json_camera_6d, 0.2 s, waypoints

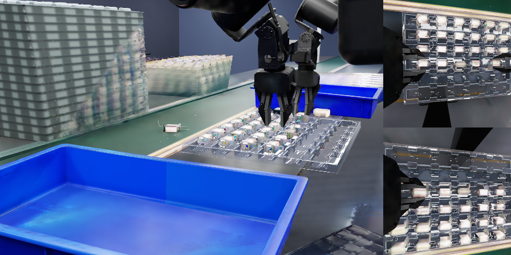R 323 -44 1224, -11 99 1, -89 -10 44, 24. L 196 -20 968, 10 91 40, 89 10 -44, 30. Camera 264, 0 -98 -21
{"right": {"position": [0.323, -0.044, 1.224], "rotation": [-0.435, -0.037, -0.900, -0.894, -0.099, 0.436], "gripper": 0.024}, "left": {"position": [0.196, -0.020, 0.968], "rotation": [0.443, -0.404, 0.800, 0.891, 0.095, -0.445], "gripper": 0.030}}

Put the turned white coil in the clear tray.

{"right": {"position": [0.323, -0.039, 1.224], "rotation": [-0.434, -0.039, -0.900, -0.894, -0.100, 0.436], "gripper": 0.000}, "left": {"position": [0.196, -0.020, 0.968], "rotation": [0.444, -0.404, 0.800, 0.890, 0.096, -0.445], "gripper": 0.029}}
